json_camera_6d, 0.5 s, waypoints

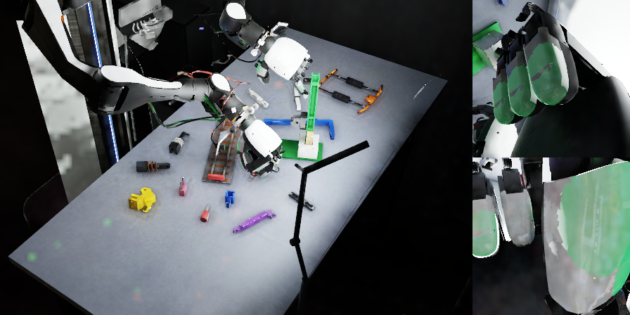R 51 31 1442, 14 52 85, -80 -45 41, 28, tips 34 99 73, 35 46 77, 22 75 8, 38 73 -4, 53 71 -16. L 137 -196 1498, 1 72 70, 83 38 -40, 95, tips 20 -133 80, 21 -12 85, 19 -74 16, 36 -73 4, 52 -73 -7. Camera 1044, 0 -71 -70
{"right": {"position": [0.051, 0.031, 1.442], "rotation": [-0.588, 0.731, -0.346, -0.796, -0.447, 0.407], "gripper": 0.028, "thumb": [0.034, 0.099, 0.073], "index": [0.035, 0.046, 0.077], "middle": [0.022, 0.075, 0.008], "ring": [0.038, 0.073, -0.004], "little": [0.053, 0.071, -0.016]}, "left": {"position": [0.137, -0.196, 1.498], "rotation": [0.553, -0.584, 0.595, 0.833, 0.382, -0.399], "gripper": 0.095, "thumb": [0.020, -0.133, 0.080], "index": [0.021, -0.012, 0.085], "middle": [0.019, -0.074, 0.016], "ring": [0.036, -0.073, 0.004], "little": [0.052, -0.073, -0.007]}}

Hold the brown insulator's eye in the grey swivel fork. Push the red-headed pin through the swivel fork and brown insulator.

{"right": {"position": [0.026, -0.003, 1.392], "rotation": [-0.449, 0.784, -0.428, -0.887, -0.332, 0.321], "gripper": 0.039, "thumb": [0.034, 0.101, 0.073], "index": [0.035, 0.044, 0.078], "middle": [0.022, 0.075, 0.008], "ring": [0.038, 0.073, -0.004], "little": [0.053, 0.071, -0.016]}, "left": {"position": [0.137, -0.196, 1.498], "rotation": [0.553, -0.583, 0.595, 0.833, 0.383, -0.399], "gripper": 0.032, "thumb": [0.027, -0.103, 0.079], "index": [0.026, -0.041, 0.082], "middle": [0.019, -0.074, 0.016], "ring": [0.036, -0.073, 0.004], "little": [0.052, -0.073, -0.007]}}
